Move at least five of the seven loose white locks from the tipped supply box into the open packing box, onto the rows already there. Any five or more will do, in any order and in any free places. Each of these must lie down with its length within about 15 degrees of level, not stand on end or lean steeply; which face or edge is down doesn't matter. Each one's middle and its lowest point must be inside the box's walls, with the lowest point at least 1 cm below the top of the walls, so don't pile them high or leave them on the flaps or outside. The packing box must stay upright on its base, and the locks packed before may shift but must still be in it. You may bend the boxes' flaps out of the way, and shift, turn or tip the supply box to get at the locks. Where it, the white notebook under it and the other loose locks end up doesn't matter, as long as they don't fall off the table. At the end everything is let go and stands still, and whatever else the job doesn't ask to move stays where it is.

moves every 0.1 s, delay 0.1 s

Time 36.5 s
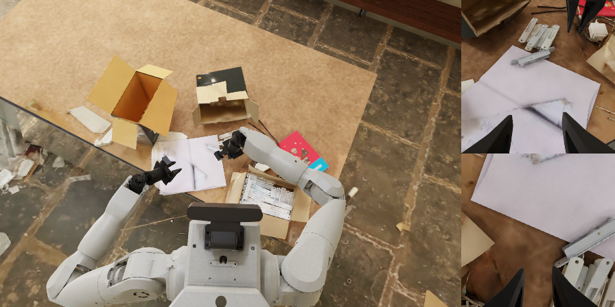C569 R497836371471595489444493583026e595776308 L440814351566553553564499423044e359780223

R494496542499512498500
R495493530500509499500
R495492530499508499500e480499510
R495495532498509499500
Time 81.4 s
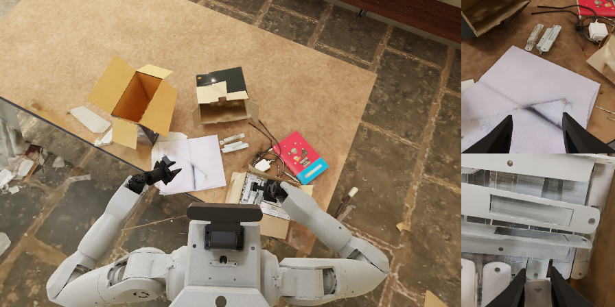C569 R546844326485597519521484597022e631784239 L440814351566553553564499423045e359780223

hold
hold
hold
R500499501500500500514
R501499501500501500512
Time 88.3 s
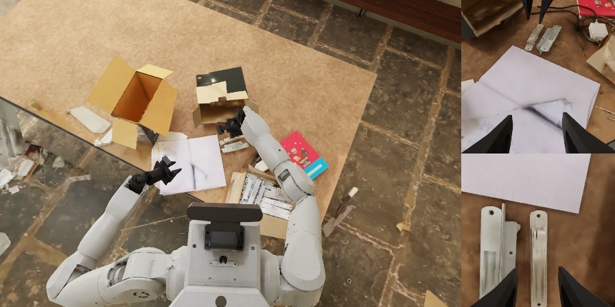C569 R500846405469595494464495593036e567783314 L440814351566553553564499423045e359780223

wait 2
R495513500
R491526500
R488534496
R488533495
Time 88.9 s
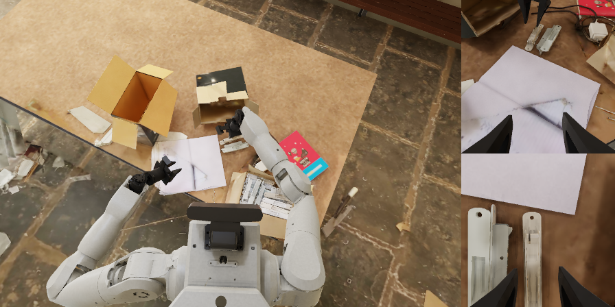C569 R499850407468595495465493593036e564783314 L440814351566553553564499423045e359780223

R491529494
R494524495
R498514496499499499464
R500506498499499499464
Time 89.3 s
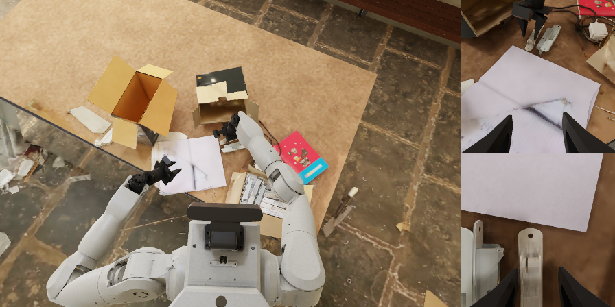C569 R495860406468595494464494593029e558784314 L440814351566553553564499423045e359780223

R501502499500500499478
R501503499500500499482
R502503499500500499482
R502502499500500499482
R505490499
R509478501
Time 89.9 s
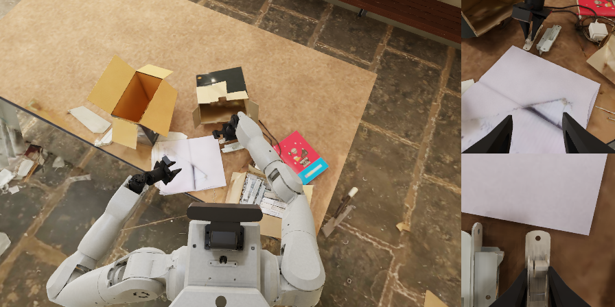C569 R494860405469595494464494593018e558784314 L440814351566553553564499423045e359780223

R513464503
R520456506
R516447507
R509443506
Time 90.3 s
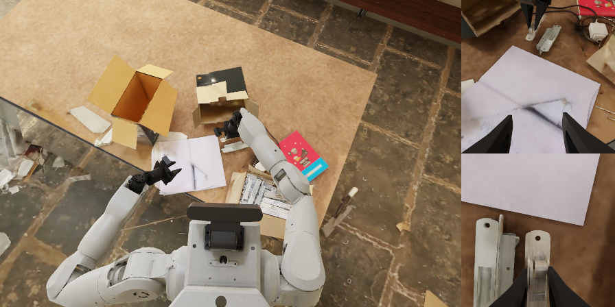C569 R498847404470595492463496593018e564783314 L440814351566553553564499423045e359780223

R503464504
R501487502
hold
R502506496
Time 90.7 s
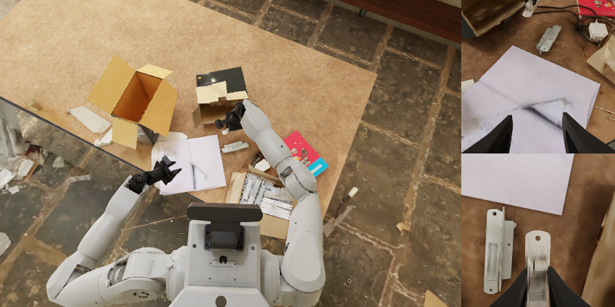C569 R499833407469595495463493593018e569779316 L440814351566553553564499423045e359780223

R502505497
R501502499
hold
hold
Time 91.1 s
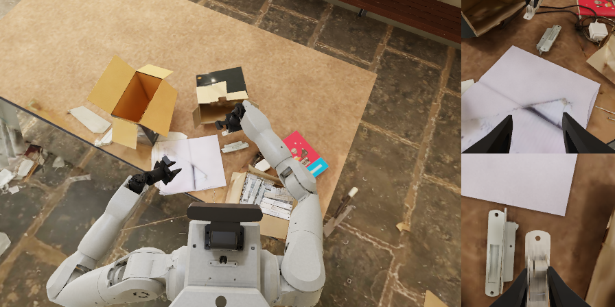C569 R499834406469595494463494593018e570780315 L440814351566553553564499423045e359780223

R505495487501502500490
R507488473503504501490
R511487465503503501490
R513495477
R511493479502503499490
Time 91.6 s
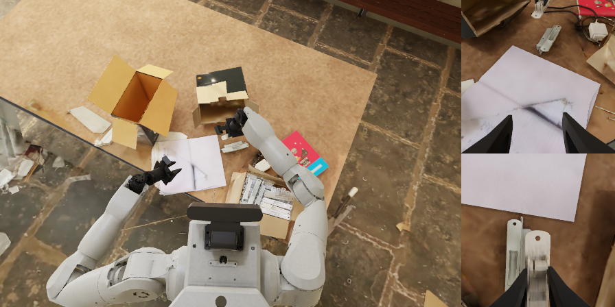C569 R500830397468595498466491594018e579783310 L440814351566553553564499423045e359780223

R509488474503505500490
R506482466504503501490e535502482
R509491478502502500490e526498489
R512492479502503499490
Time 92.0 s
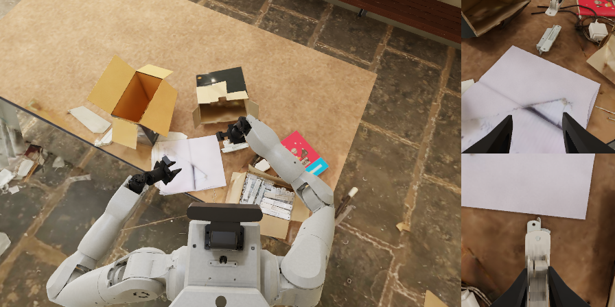C569 R501825387468595503471488595018e589785303 L440814351566553553564499423045e359780223

R511488475503505500490
R507484464504503501490
R508492476
R510493478502503499490
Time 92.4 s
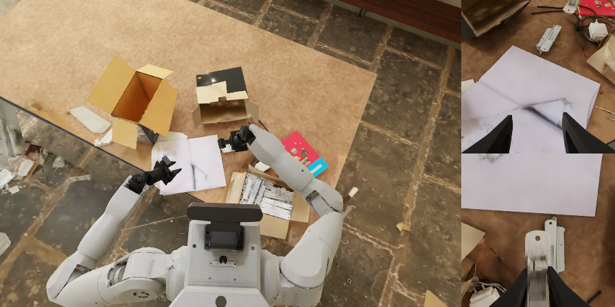C569 R504820376468594507476484596018e597785297 L440814351566553553564499423045e359780223

R511489475503505500490
R509483467504503501490
R509492478
R512496479502502499490
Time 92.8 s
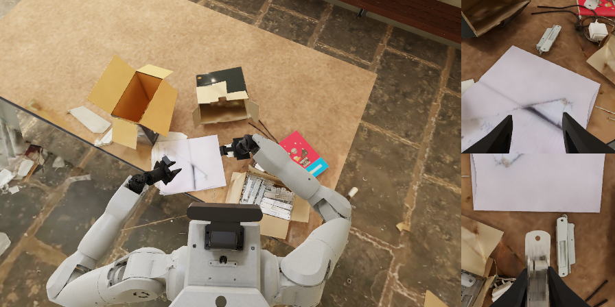C569 R506815366468594512480481596018e605786291 L440814351566553553564499423045e359780223

R516494475503504500490
R518491467504503500490
R523497467503503500490
R525500469503503500490e525503464
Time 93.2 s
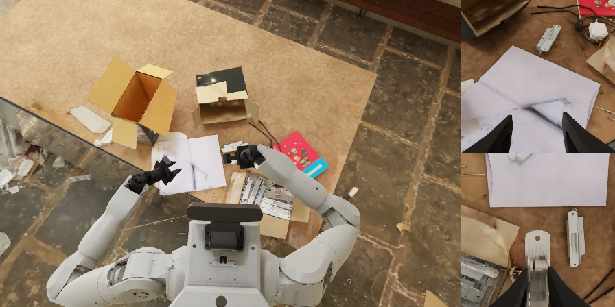C569 R511812356468593518484476596018e612785283 L440814351566553553564499423045e359780223

R527501469503502500490e524503460
R517504478
R517505476501501500490
R520501476503502500490
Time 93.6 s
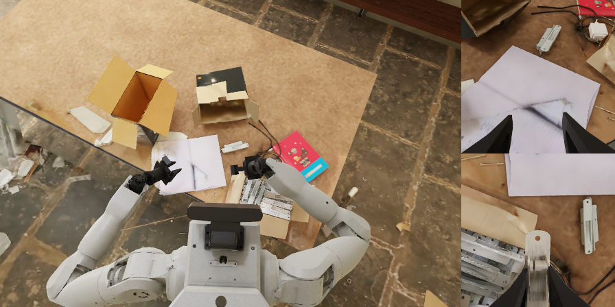C569 R518813345468592521487473596018e621786269 L440814351566553553564499423045e359780223

R527499471503502500490
R520505477e515498469
R520509479501502499490e512500465
R521508479504502501490
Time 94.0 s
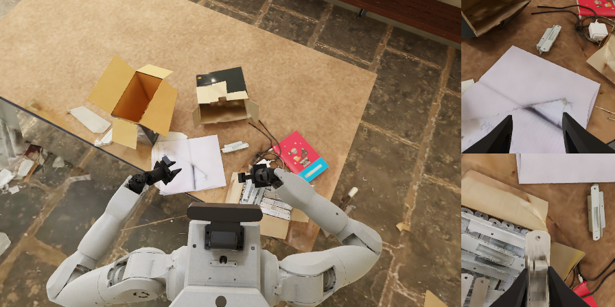C569 R527813338469591526491470595018e628783258 L440814351566553553564499423045e359780223

R524508474503502501490
R532519475501505500490e521486453
R533524482502508499490
R531526486503510500490e512491453
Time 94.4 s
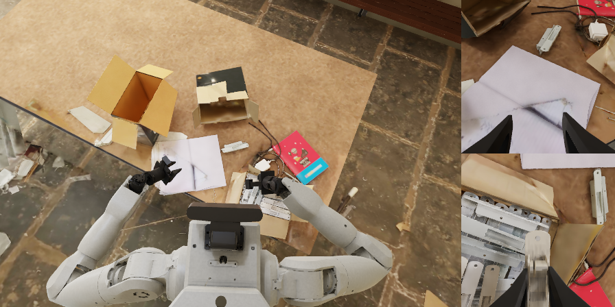C569 R536815332470589533496464593018e633780244 L440814351566553553564499423045e359780223

R532530486502510500490e509493453
R535533489503512500490e506493452
R537537491503512501490e504494451
R529531491501509501490e502496461
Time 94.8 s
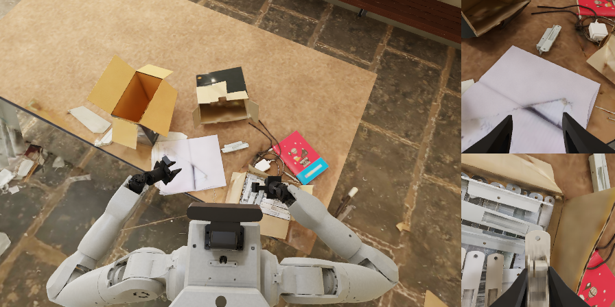C569 R544822330473588540506460592018e635779232 L440814351566553553564499423045e359780223

R530536494501509500490e498500464
R527538496501508500490e495504468
R521536496500507500490
R511525496500504501490
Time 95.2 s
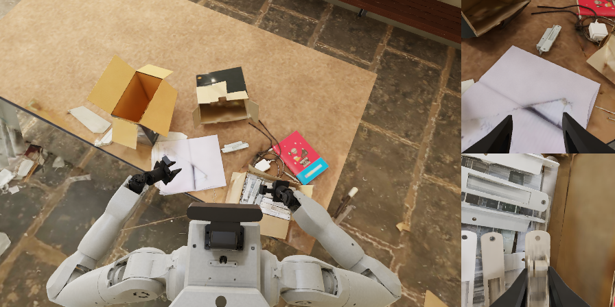C569 R554834330478586545517458589018e634779221 L440814351566553553564499423045e359780223

R504517500
R502512504
R501512504
R501511504e491510497
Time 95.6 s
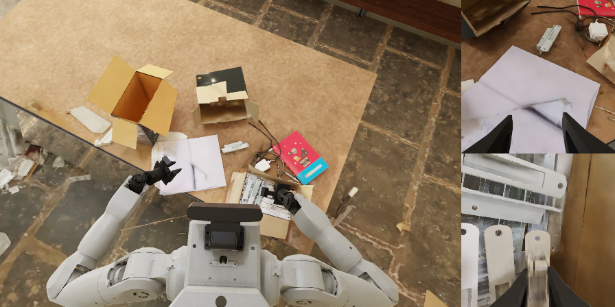C569 R556841328478586545519458589018e632781217 L440814351566553553564499423045e359780223

R501508505e491510497
R500507504
R500507503
R501507503
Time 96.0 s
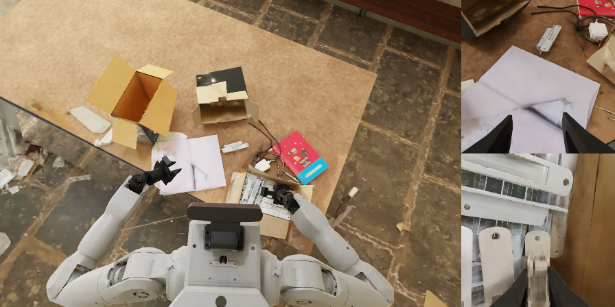C569 R556845330478586545519458589018e629784216 L440814351566553553564499423045e359780223

R502507504
R501505504
R502504502
R502504500
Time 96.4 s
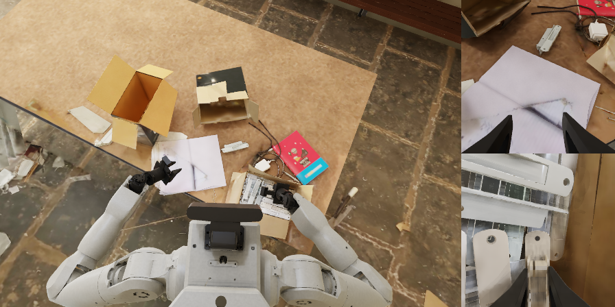C569 R556846331477586546519458589018e629784216 L440814351566553553564499423045e359780223

R502504500
R501504500
R502503500
R502504499
R502504499
R502503500
R501503500
R502503500
R502503500
R501503500
R501503500
R502503500499501499514
R502503500499501499512
R501503500500500500510
hold
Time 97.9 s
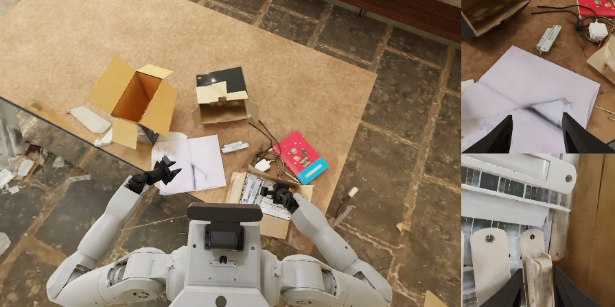C569 R557847331478586546519458589028e628785217 L440814351566553553564499423045e359780223

hold
hold
R500488495
R501475491
R502459481
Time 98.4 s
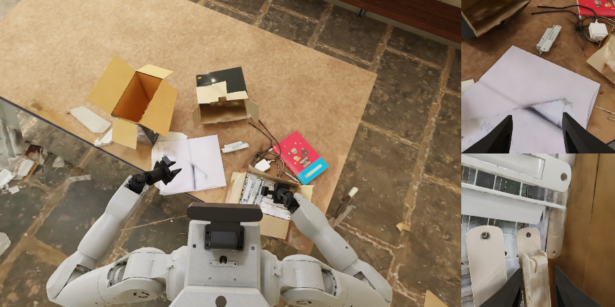C569 R557844331478586547520457588028e629783216 L440814351566553553564499423045e359780223

R502450472
R501446478
R498448487e514480502
R498468496e505493503
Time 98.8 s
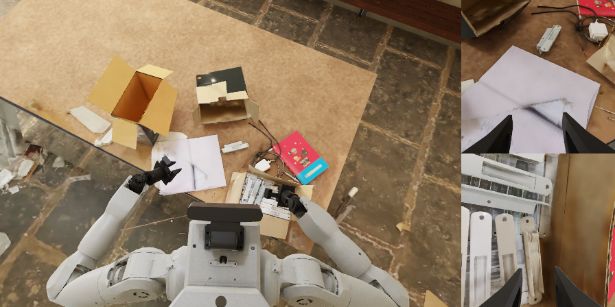C569 R558825323478586546520458589028e636773213 L440814351566553553564499423045e359780223

R499487501
R498501496
R500502498
hold
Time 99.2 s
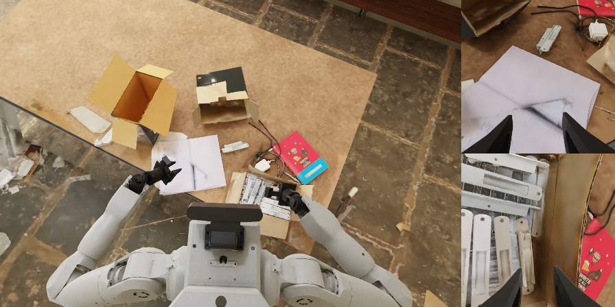C569 R557818324477586547519457588028e638772214 L440814351566553553564499423045e359780223

hold
hold
hold
hold
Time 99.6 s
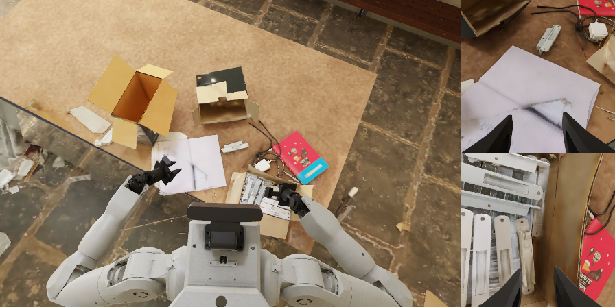C569 R558818324478586547519457588028e638772214 L440814351566553553564499423045e359780223

hold
hold
hold
hold
